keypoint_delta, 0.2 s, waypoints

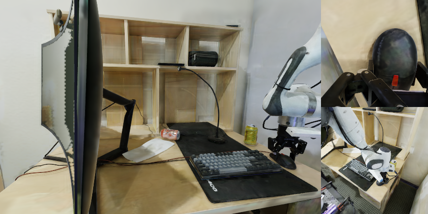R 587 336 562, 0 100 0, -98 0 19, 64. Camera 355, 0 16 99, 100 -1 0

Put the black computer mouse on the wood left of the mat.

R496466499460499507540499492
